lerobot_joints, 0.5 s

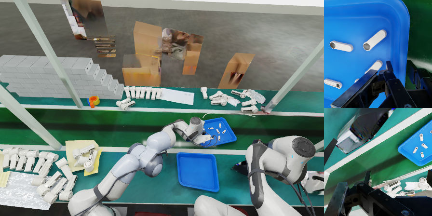R joints -24 -50 -19 -152 -16 132 3, 300 -582 399, 39 -27 -88, 58 82 1, 88. L joints -36 69 -18 -54 16 141 -66, 586 -345 24, 17 -30 -94, -23 91 -33, 28. Camera -69 10 1149, 66 -2 -75, 1 -100 3
{"right_j1.pos": -24.2, "right_j2.pos": -49.9, "right_j3.pos": -18.6, "right_j4.pos": -151.7, "right_j5.pos": -15.6, "right_j6.pos": 132.1, "right_j7.pos": 2.7, "right_grip.pos": 100, "left_j1.pos": -36.4, "left_j2.pos": 69.1, "left_j3.pos": -18.0, "left_j4.pos": -54.0, "left_j5.pos": 16.2, "left_j6.pos": 141.0, "left_j7.pos": -66.0, "left_grip.pos": 32}

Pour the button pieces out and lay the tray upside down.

{"right_j1.pos": -24.2, "right_j2.pos": -49.9, "right_j3.pos": -18.6, "right_j4.pos": -151.7, "right_j5.pos": -15.6, "right_j6.pos": 132.1, "right_j7.pos": 2.7, "right_grip.pos": 100, "left_j1.pos": -36.4, "left_j2.pos": 69.5, "left_j3.pos": -18.1, "left_j4.pos": -53.6, "left_j5.pos": 16.1, "left_j6.pos": 141.1, "left_j7.pos": -65.3, "left_grip.pos": 32}
